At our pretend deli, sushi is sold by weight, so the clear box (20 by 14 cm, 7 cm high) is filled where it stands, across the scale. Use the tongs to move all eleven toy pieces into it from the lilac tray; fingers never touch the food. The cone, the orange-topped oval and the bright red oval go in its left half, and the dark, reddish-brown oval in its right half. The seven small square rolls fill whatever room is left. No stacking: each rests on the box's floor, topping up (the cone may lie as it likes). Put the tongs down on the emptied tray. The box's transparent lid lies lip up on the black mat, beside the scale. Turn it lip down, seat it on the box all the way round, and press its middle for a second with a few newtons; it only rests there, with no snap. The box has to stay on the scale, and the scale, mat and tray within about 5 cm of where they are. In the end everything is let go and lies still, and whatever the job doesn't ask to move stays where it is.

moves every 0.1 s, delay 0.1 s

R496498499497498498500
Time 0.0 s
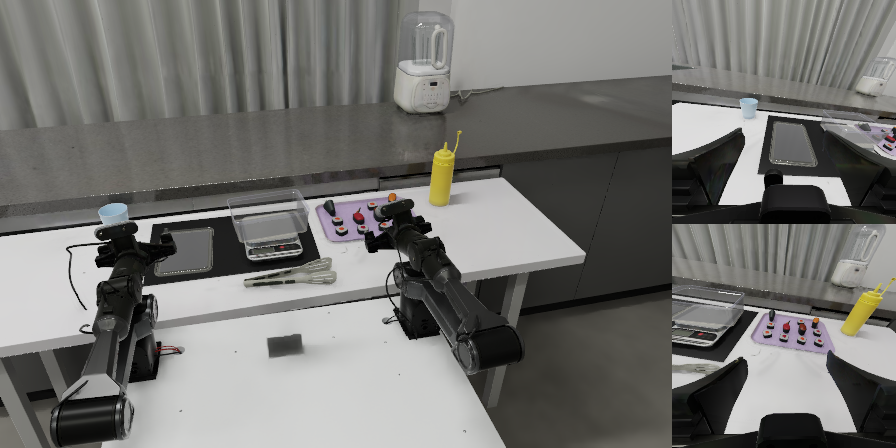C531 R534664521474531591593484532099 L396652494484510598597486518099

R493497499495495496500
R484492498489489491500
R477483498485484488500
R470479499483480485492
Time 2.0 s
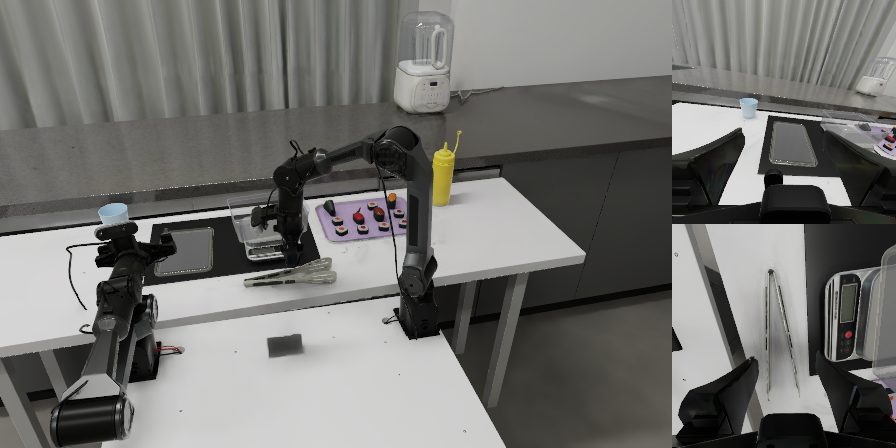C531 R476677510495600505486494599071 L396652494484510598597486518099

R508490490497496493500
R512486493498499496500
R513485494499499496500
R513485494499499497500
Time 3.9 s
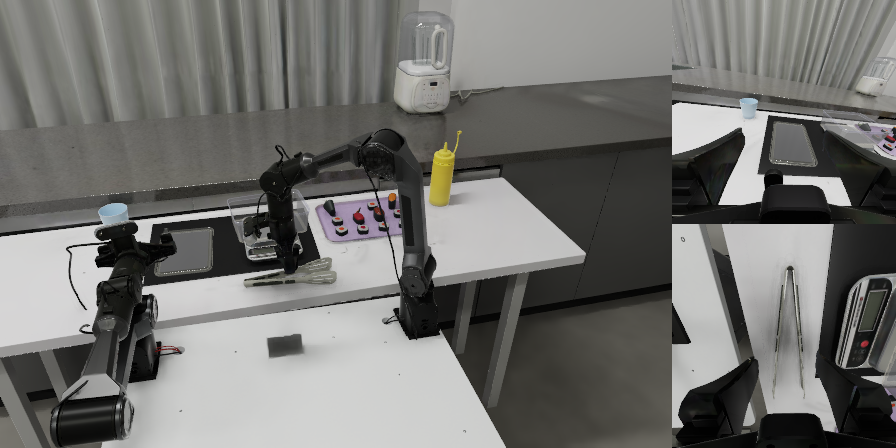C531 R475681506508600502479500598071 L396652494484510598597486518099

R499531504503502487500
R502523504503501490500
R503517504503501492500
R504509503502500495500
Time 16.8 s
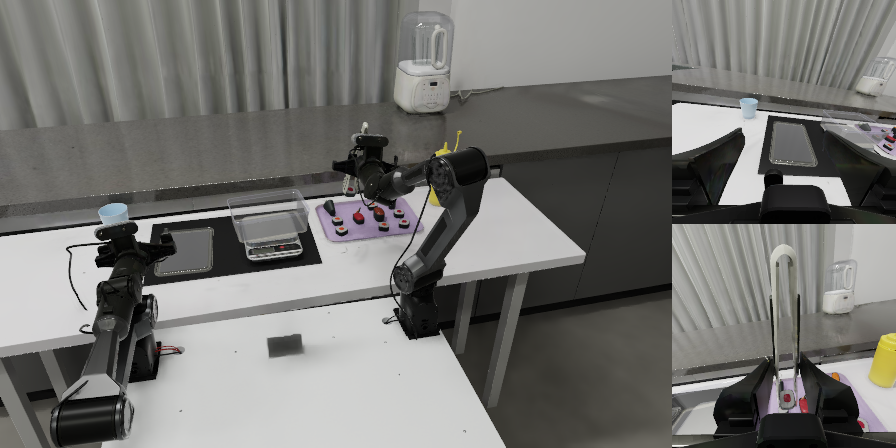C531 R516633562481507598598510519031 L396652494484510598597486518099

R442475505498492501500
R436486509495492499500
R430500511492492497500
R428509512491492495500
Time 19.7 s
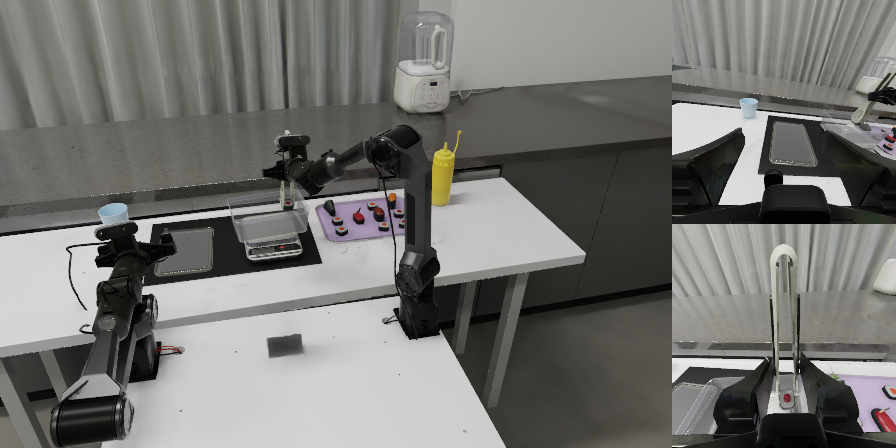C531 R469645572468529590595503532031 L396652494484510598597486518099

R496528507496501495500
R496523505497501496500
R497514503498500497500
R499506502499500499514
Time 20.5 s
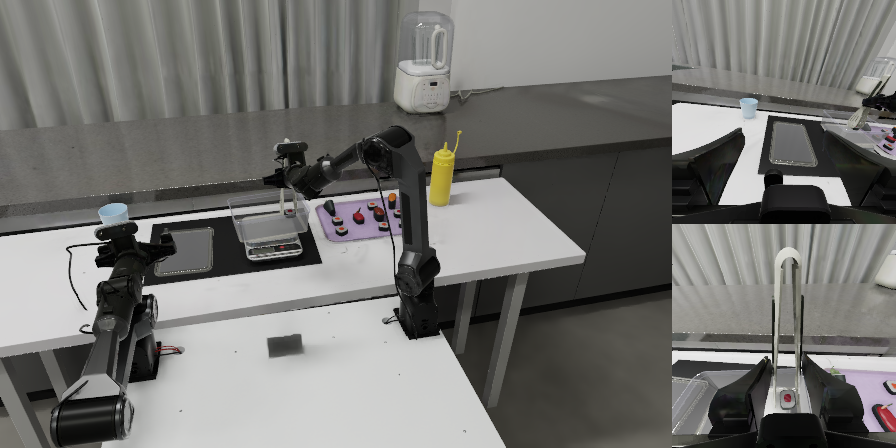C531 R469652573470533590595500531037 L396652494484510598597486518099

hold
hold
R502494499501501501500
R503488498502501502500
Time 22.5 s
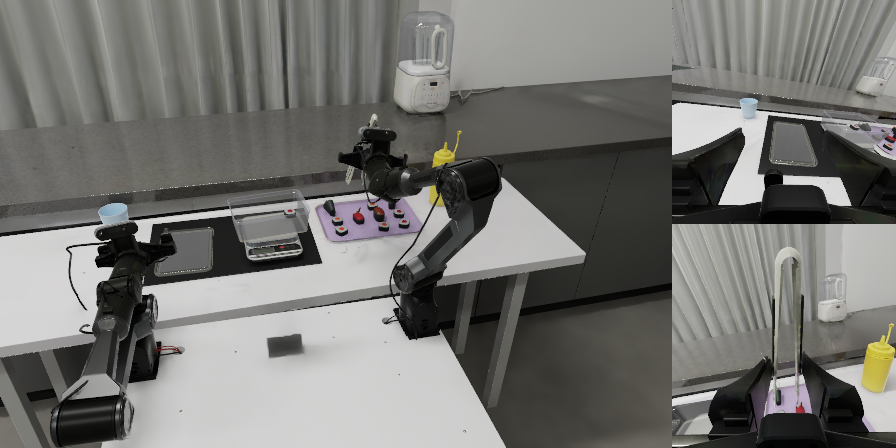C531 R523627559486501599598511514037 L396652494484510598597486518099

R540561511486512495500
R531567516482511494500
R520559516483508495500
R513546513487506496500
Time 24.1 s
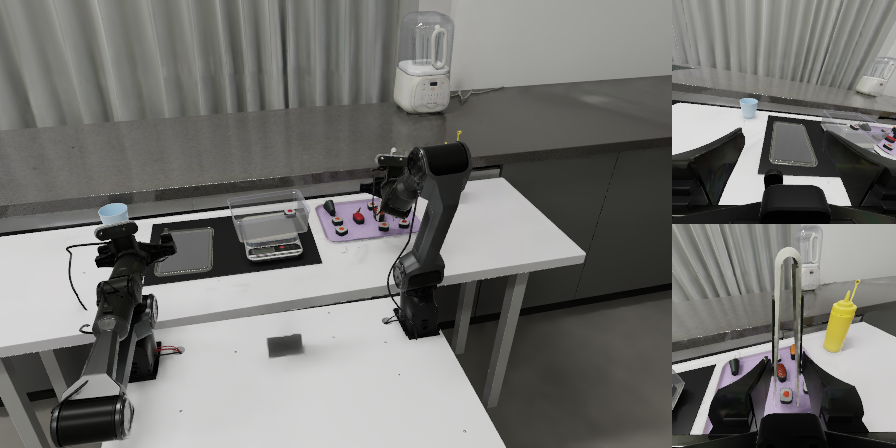C531 R539653564503525597600502496037 L396652494484510598597486518099

hold
R499502504
R500503509499501500500
R500506517497501499500
R500507523497502499500
R500514521495502498500
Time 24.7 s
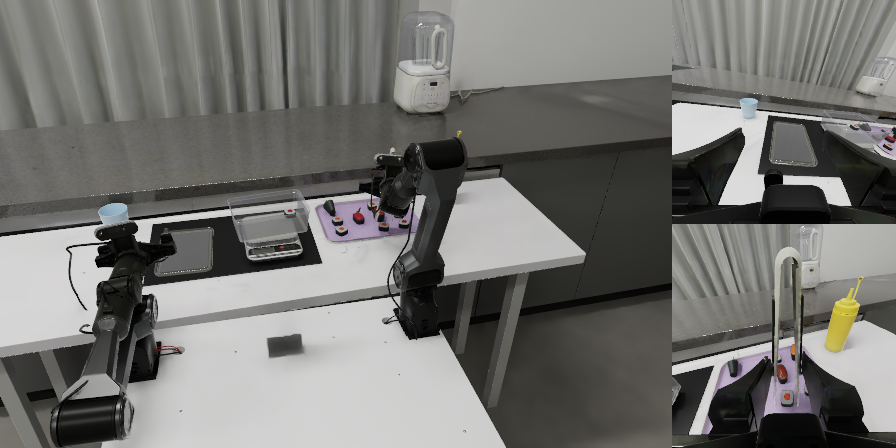C531 R538655567504527596600503495037 L396652494484510598597486518099

R500520517493501498500
R501517510494501498500
R502513506496500498500
R502507502
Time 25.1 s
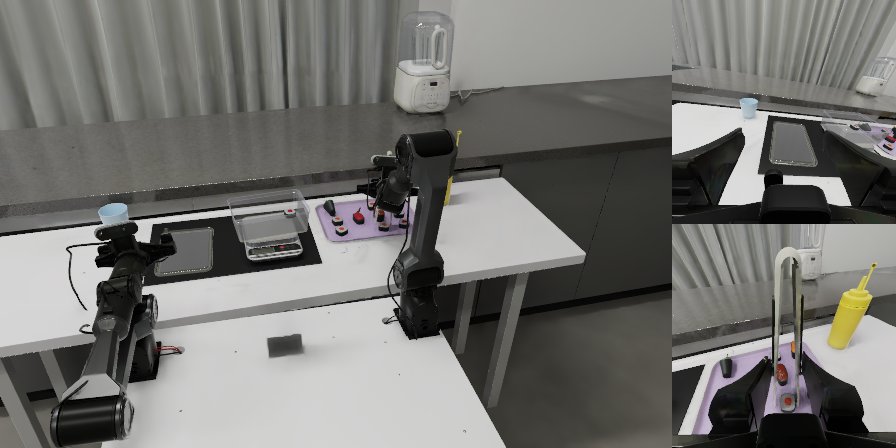C531 R538661572506532594600501494037 L396652494484510598597486518099

R502503501
hold
R501498500
R501497500
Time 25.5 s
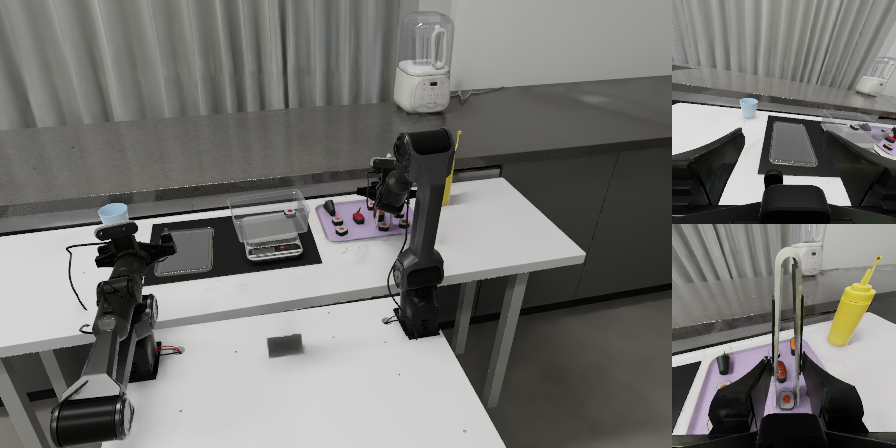C531 R538663572506534594600500494037 L396652494484510598597486518099

R501497500
R501497500500500500489
R501497500500500500489
R500498500500500500494
R500498500500500500495
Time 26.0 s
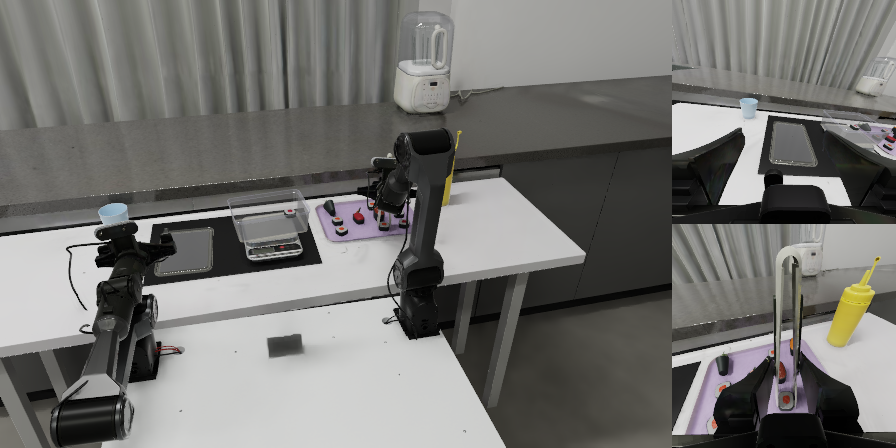C531 R538662573506534594600500494031 L396652494484510598597486518099

R500499500500500500495
R500499500500500500495
R500494498502500500505
R501489496503500501500
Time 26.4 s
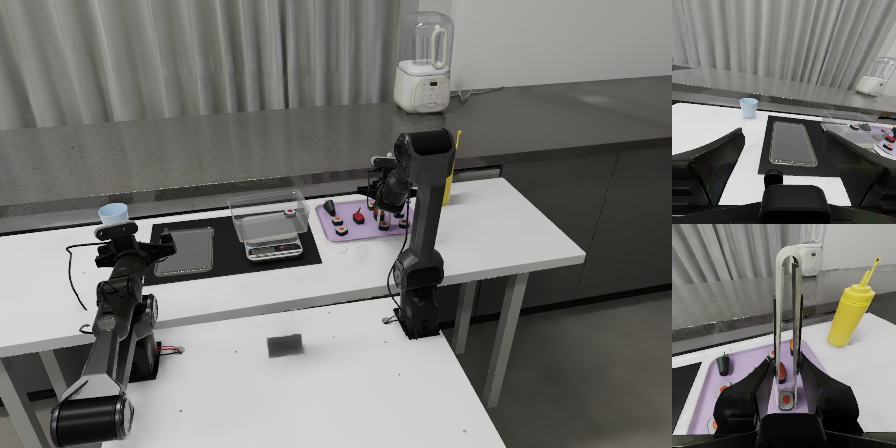C531 R538662573506534594600500494031 L396652494484510598597486518099

R500473489508499502500
R499460483512499504500
R490450476515496505500
R482445472517493506500
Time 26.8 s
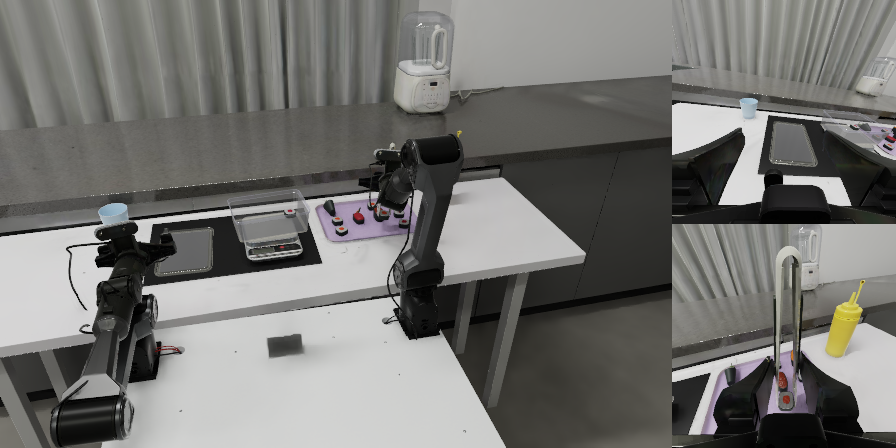C531 R538653571505526597600503494031 L396652494484510598597486518099

R469448471515490506500
R460453472513488507500
R449464476507486506500
R442469480504485506500
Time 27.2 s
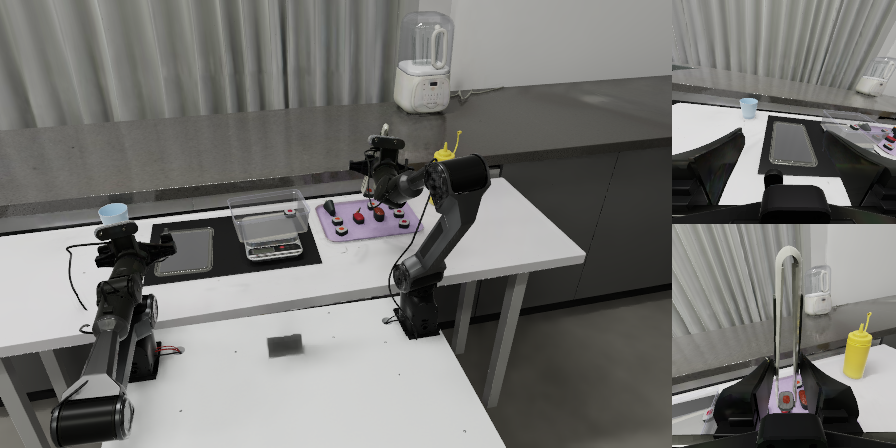C531 R527632561491505599599512508031 L396652494484510598597486518099

R435476486500486504500
R431483489497487503500
R427494492494488500500
R424505494491488496500
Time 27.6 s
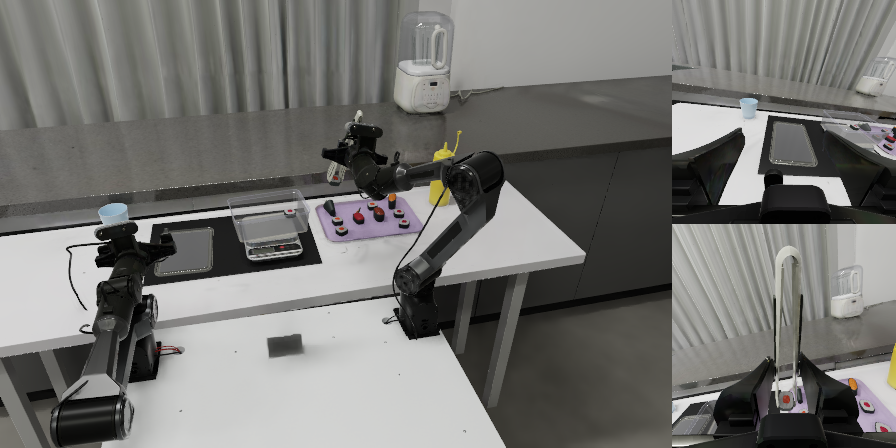C531 R506622556475502597595520524031 L396652494484510598597486518099

R425519496490488492500
R426529496491489489500
R438540498492490487500
R448548499493492486500
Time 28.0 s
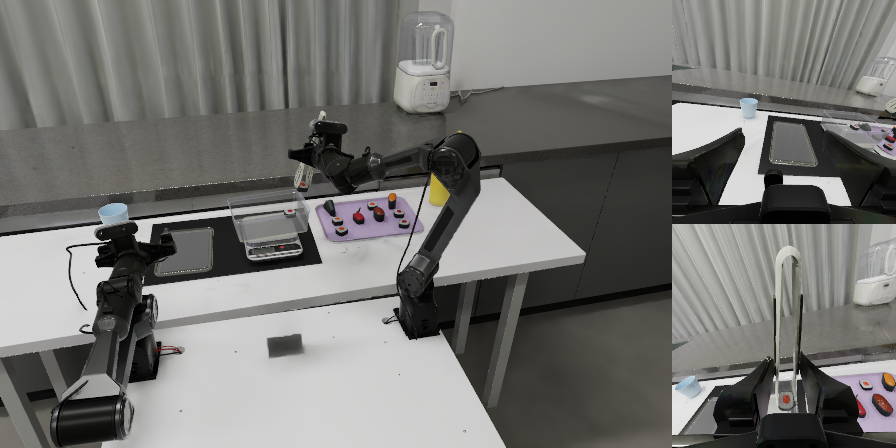C531 R485626555467513593593518531031 L396652494484510598597486518099

R465548501494494486500
R476546501494495487500
R485534500496496490500
R488525499497496492500
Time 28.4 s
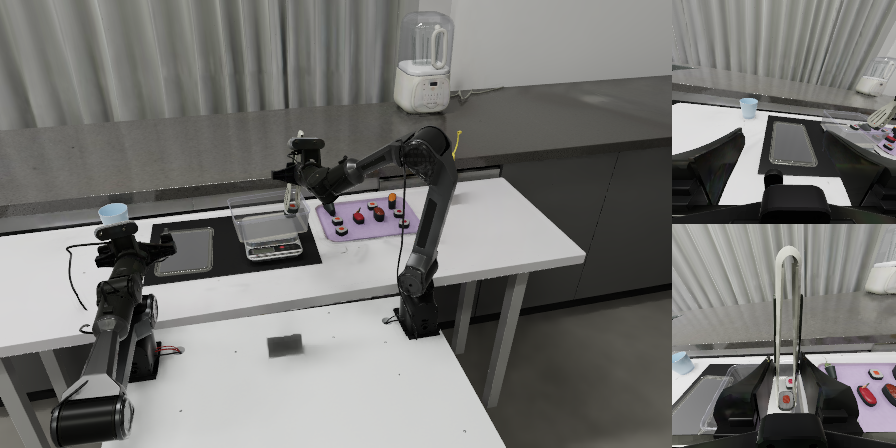C531 R476639556466523591594510532031 L396652494484510598597486518099

R491515498498496494500
R492509497499496496500
R492506497500496497500
R492505497500496498500
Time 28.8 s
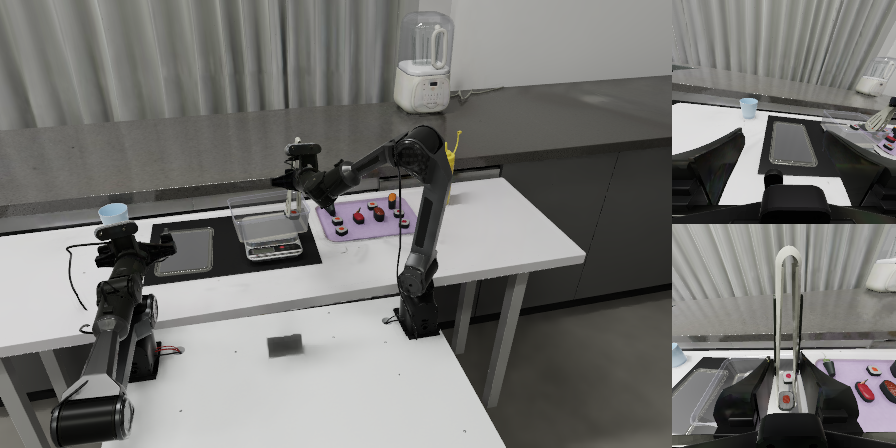C531 R476644556468527591595505532031 L396652494484510598597486518099

R492505497500496498500
R492504497500496498500
R493503497500496498500
R494502497500497499500
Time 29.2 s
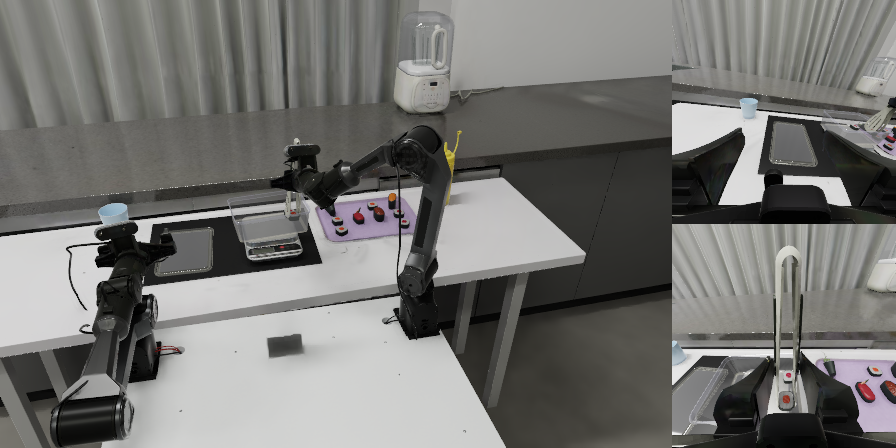C531 R475645556467527590594504533031 L396652494484510598597486518099

R496501498
R498501499
hold
hold
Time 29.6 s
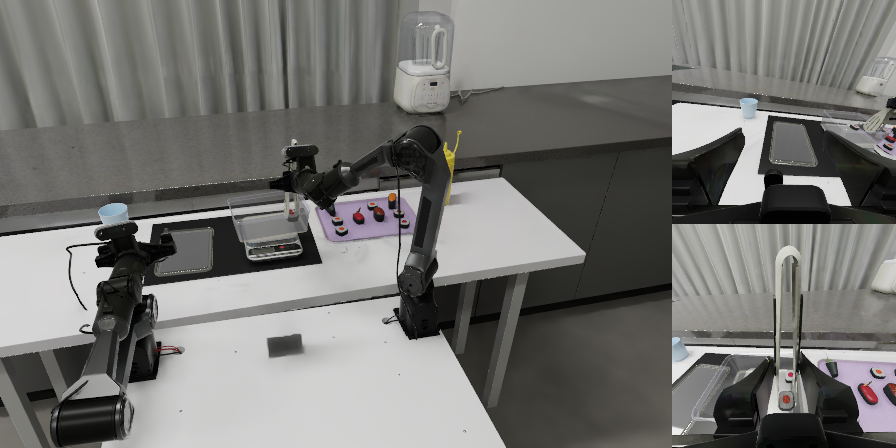C531 R474645556465528590594503535031 L396652494484510598597486518099

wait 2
R501506499499500499500
R501512499498500497500
R498521500497500495500
R496528502496500493500
R497521501497500495500
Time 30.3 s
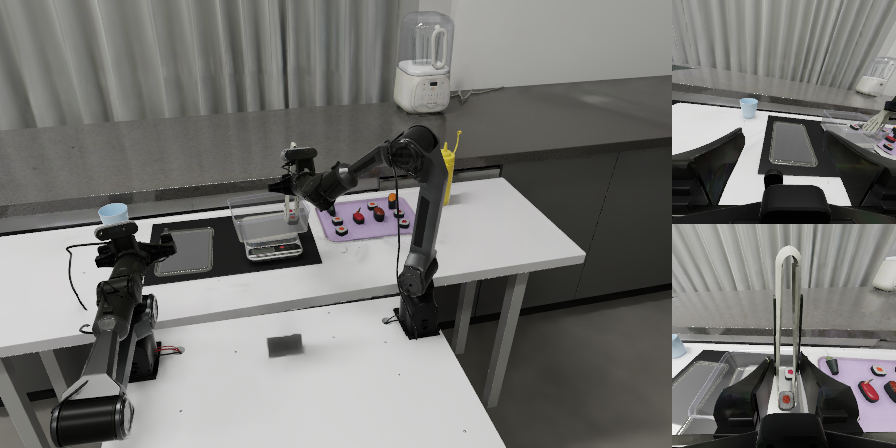C531 R473649556466530589594501535031 L396652494484510598597486518099

R499511500498500497500
R500502500500500499514
R500502500500500499505
hold
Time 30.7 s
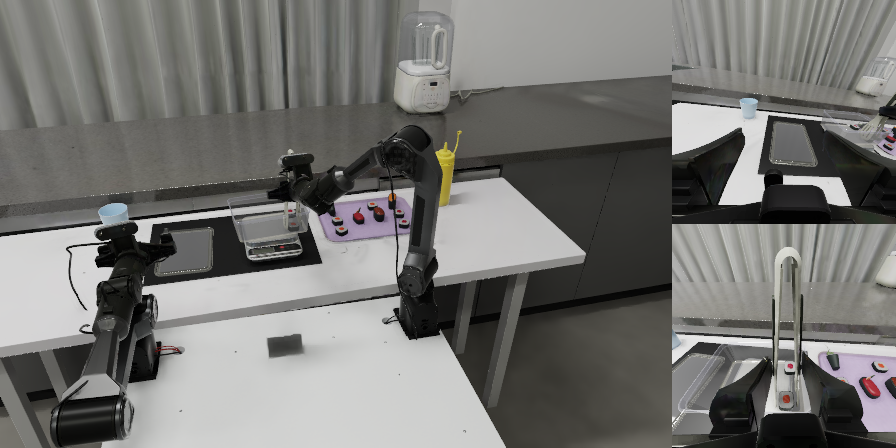C531 R473653556467533588593499536038 L396652494484510598597486518099

hold
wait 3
R503493499501500502500
R504487498502500503500
R509472496504500507500
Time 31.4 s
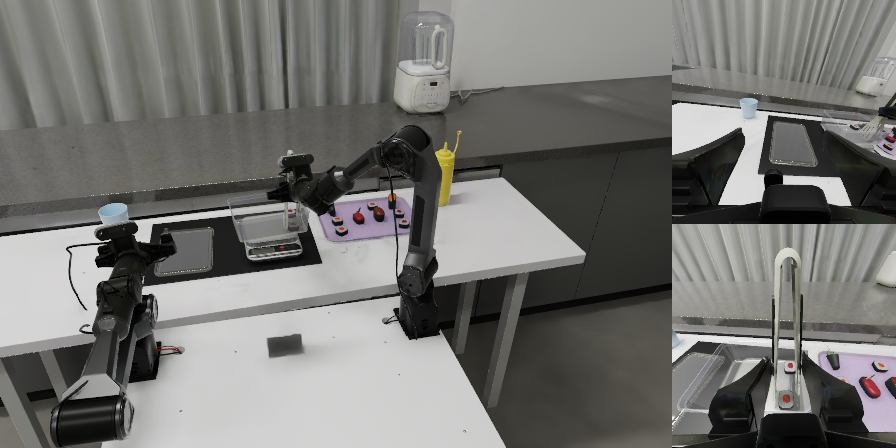C531 R473653556467533588593499536037 L396652494484510598597486518099

R513460494505500510500
R520452492508500512500
R525450491510499512500
R530461490514495508500
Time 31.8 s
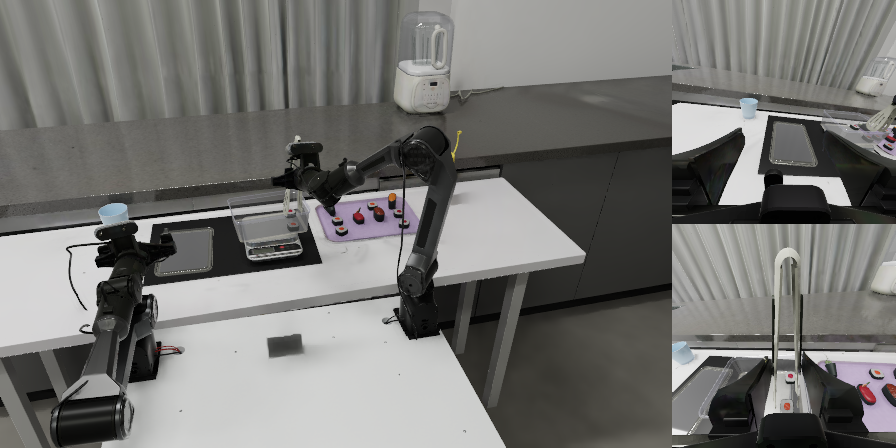C531 R476640554463524590593507536037 L396652494484510598597486518099

R534470489517493505500
R535485490519489500500
R534494490519487497500
R534505494515485493500
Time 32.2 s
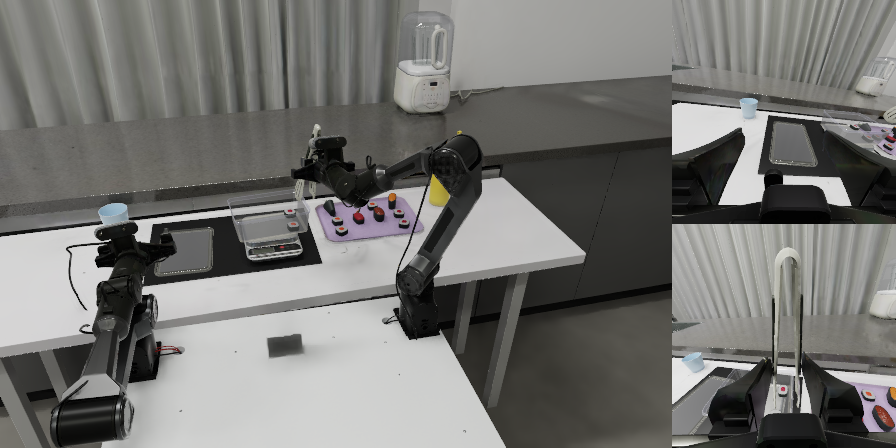C531 R488631551454506589589503546037 L396652494484510598597486518099

R533510498511485491500
R522510500505489494500
R521518506498490492500
R526523514493492491500
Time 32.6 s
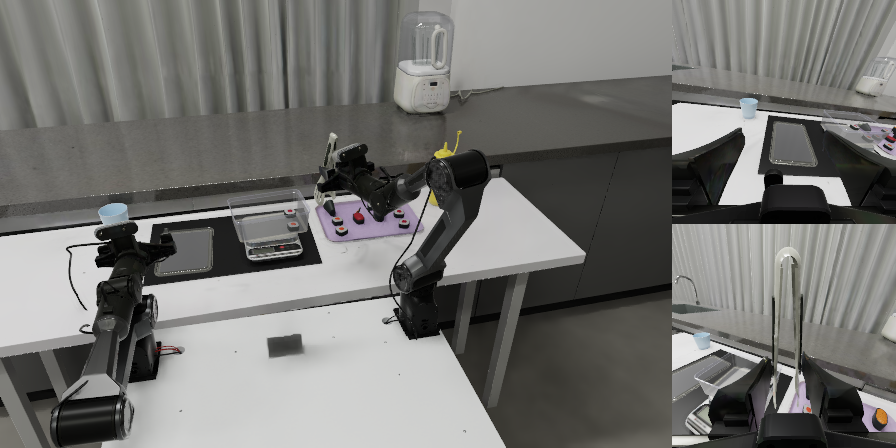C531 R497635549442502581580488558037 L396652494484510598597486518099

R530535523486496493500
R526543527482499496500
R519537526483503501500
R515527523486505505500
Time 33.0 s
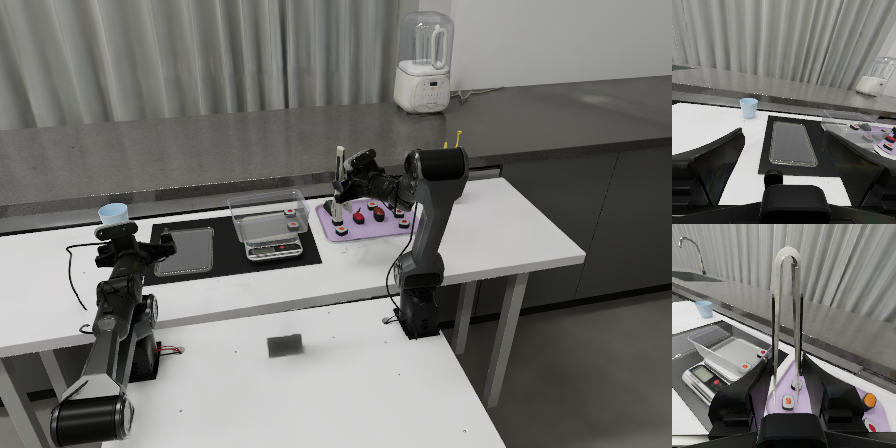C531 R505647553437522574572482567037 L396652494484510598597486518099

R510511517492506508500
R508501514496506509500
R506495511499506509500
R506493510499506508500
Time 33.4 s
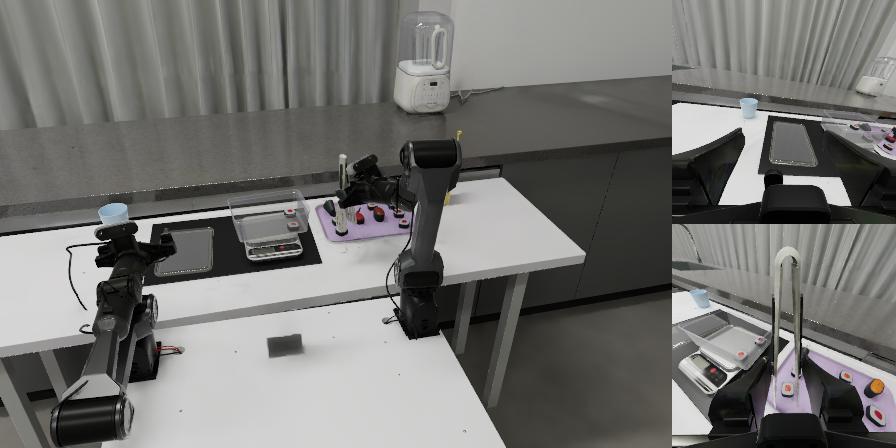C531 R507655556437531571571487569037 L396652494484510598597486518099

R506492510499506508500
R506492511499506508500
R506493510499506508500
R505494508500505506500
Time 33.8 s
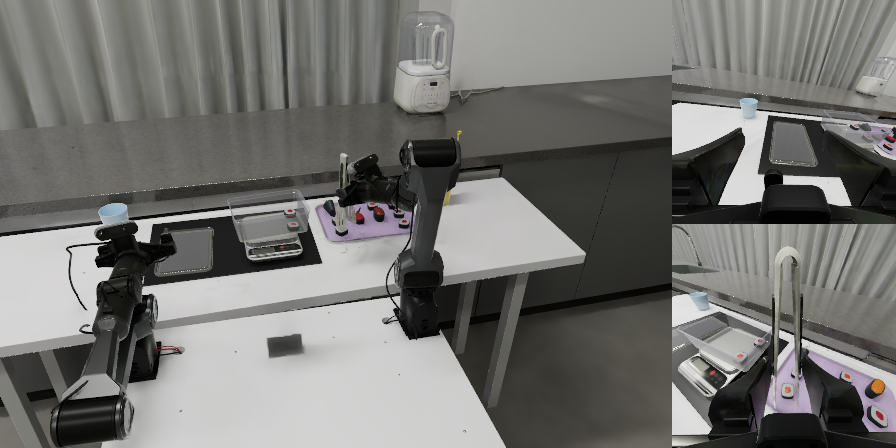C531 R508655557437530572573489568037 L396652494484510598597486518099

R504496505500504504500
R502497502500502502500
hold
hold
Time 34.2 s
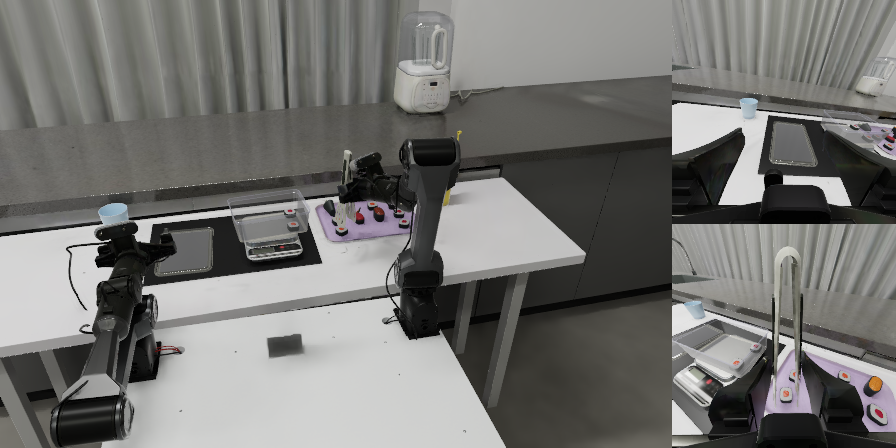C531 R509654559439528574576493565037 L396652494484510598597486518099

hold
R497501503
R495502507499499500500
R491505514498497500500
R488509518498496499500
R489515516496496499500
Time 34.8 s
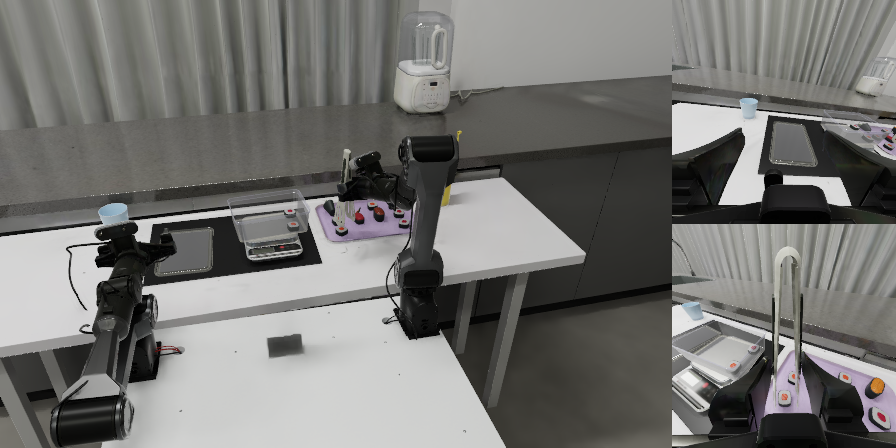C531 R508654561439528574576494565037 L396652494484510598597486518099

R491520512495497499500
R494516506496498499500
R495511503497498499500
R496504501
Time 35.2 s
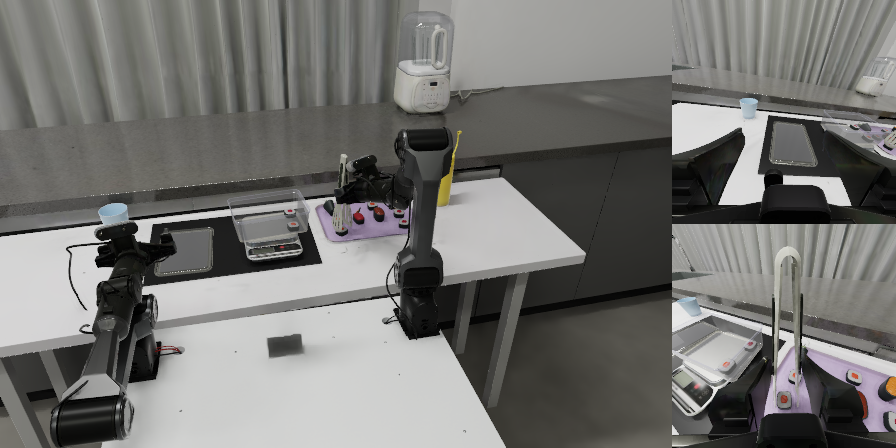C531 R506661566438534571575499566037 L396652494484510598597486518099

R496500500
R496499498
R496498498
R496498498
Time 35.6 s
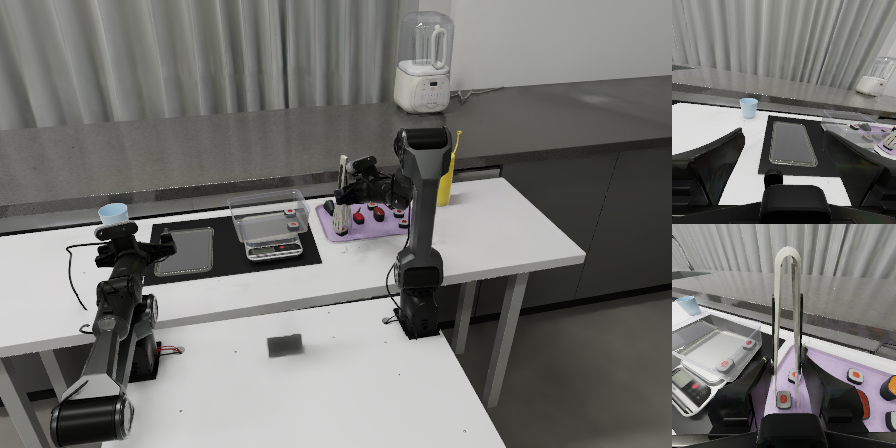C531 R506662567438534571575500566037 L396652494484510598597486518099

R496498498
R497498498501498499489
R498499498501499499489
R499499498501499499494
R499499499501499499495
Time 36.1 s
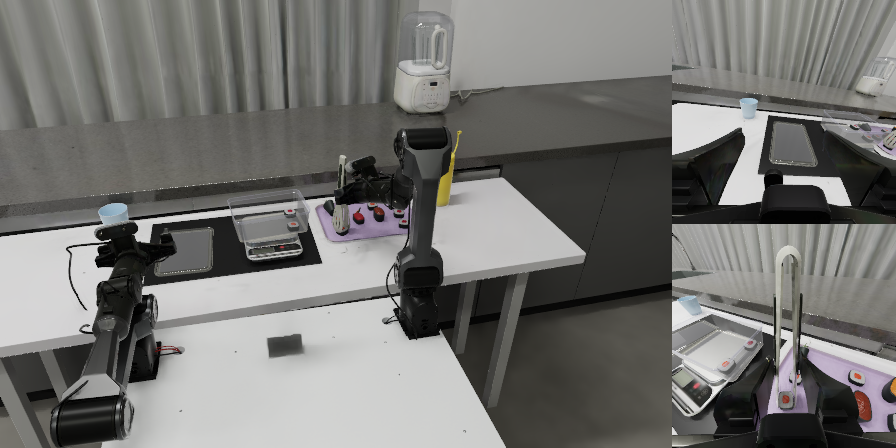C531 R506662566437534570574499567031 L396652494484510598597486518099

R500499499501500499495
R500499499500500500495
R500494497502500500505
R501489496503500500500
R499474490508500501500
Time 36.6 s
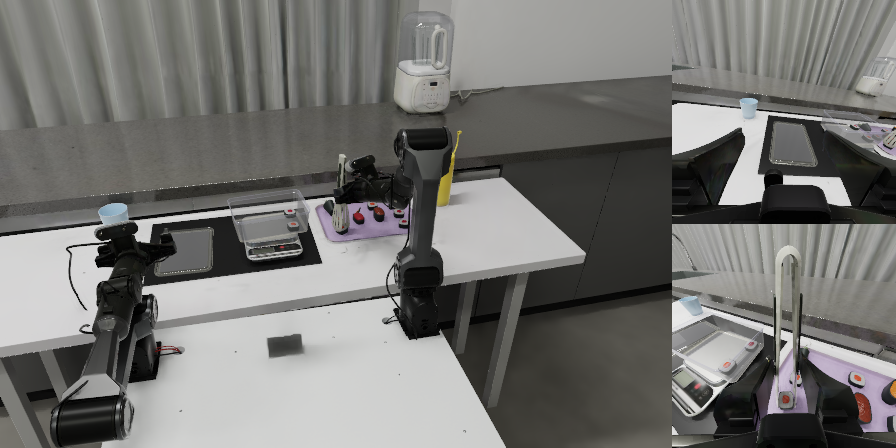C531 R505660566437533570574498567031 L396652494484510598597486518099

R498462484512499501500
R494453479515501504500
R491448477517502506500
R486452479516506511500
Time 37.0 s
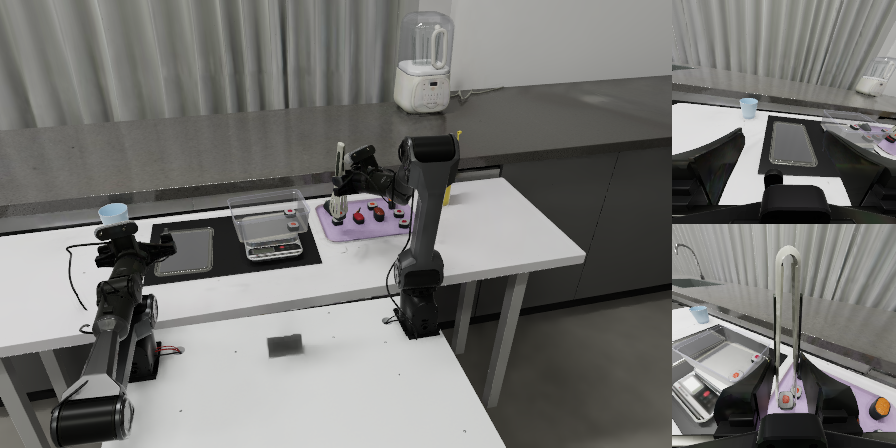C531 R503647561435521573573489568031 L396652494484510598597486518099

R485458483513510514500
R482468490507515515500
R481475495502517515500
R478482502495519513500
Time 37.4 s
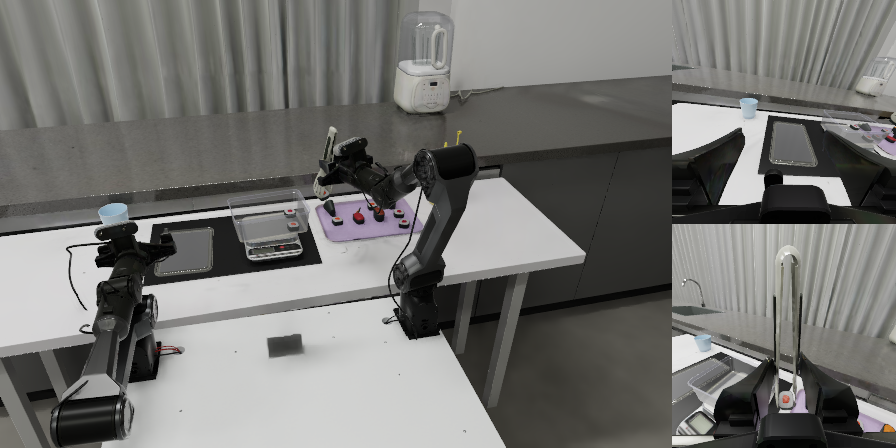C531 R495632555440500580580489560031 L396652494484510598597486518099

R476485507490519511500
R473490512486518508500
R470497513484516506500
R466507514484512501500
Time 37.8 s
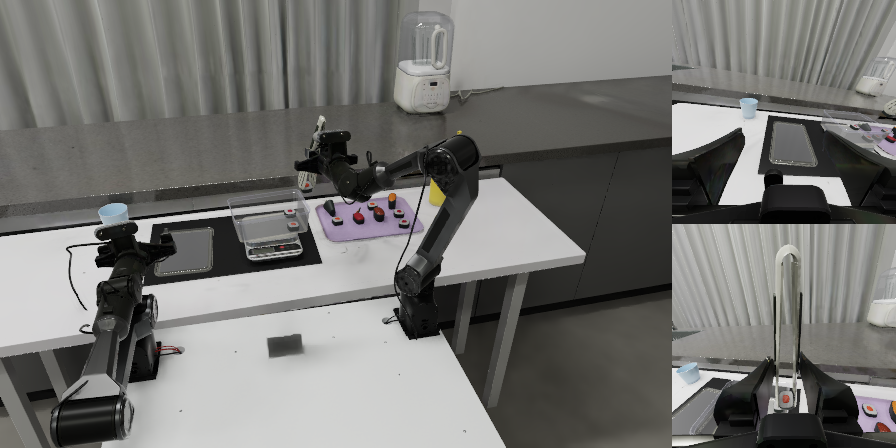C531 R487627556459503591591508541031 L396652494484510598597486518099

R463513513485508498500
R464525512489504493500
R466533510492500490500
R474535508496497488500
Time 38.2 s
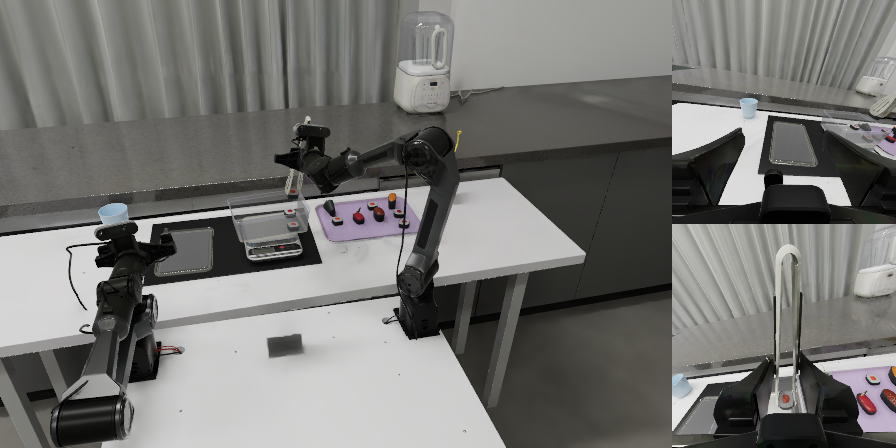C531 R479631560471518594595517526031 L396652494484510598597486518099

R480533507498495487500
R485522505500495490500
R486513504502494492500
R488503502503494495500
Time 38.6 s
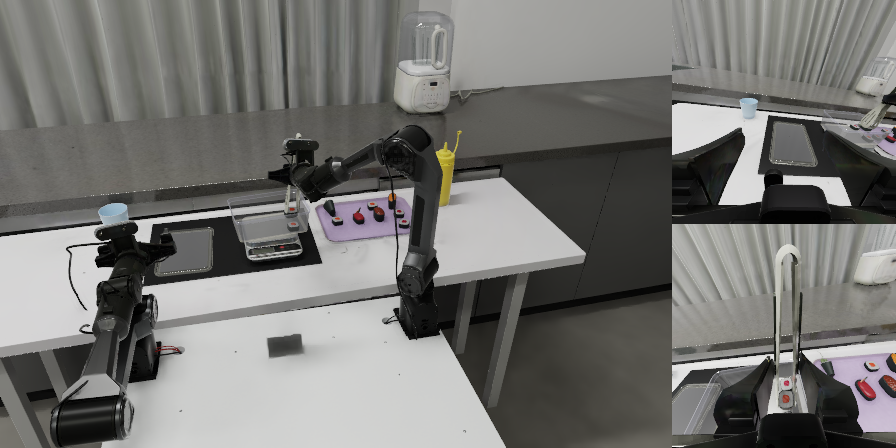C531 R475645562476530592597509522031 L396652494484510598597486518099

R489497502504494496500
R490494501504494496500
R490493501504494497500
R490493501504494497500
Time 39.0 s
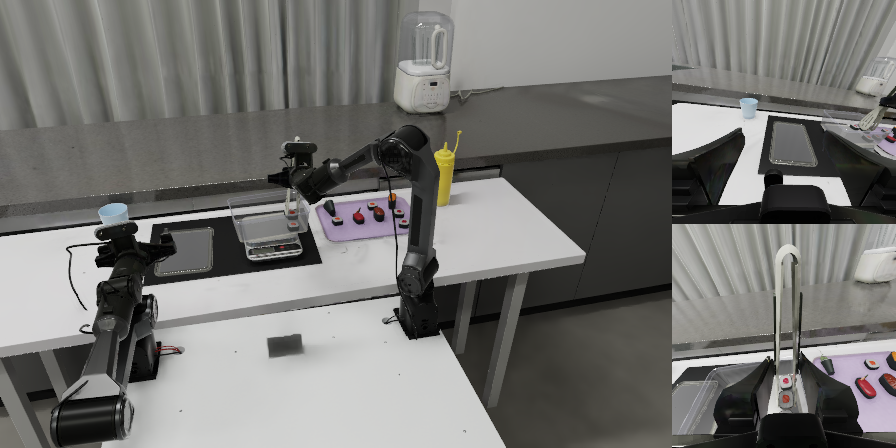C531 R475647563477531592597507522031 L396652494484510598597486518099

R490493501504494497500
R491494501504494497500
R492496500503495497500
R495497500502497498500
